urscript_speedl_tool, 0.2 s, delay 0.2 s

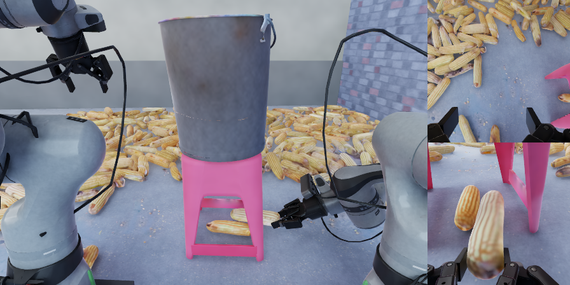R 215 574 829, -81 53 23, 27 0 96, 47. L -338 127 778, 2 88 48, 100 1 -7, 88. Camera 617, 0 33 94, 100 0 0

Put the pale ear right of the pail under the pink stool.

speedl(in_tool([0.051, 0.003, 0.097, 0.00, 0.03, 0.00]), a=5) # right
rq_move(237) # right
speedl(in_tool([0.000, 0.000, 0.000, 0.00, 0.00, 0.00]), a=5) # left
rq_move(0) # left
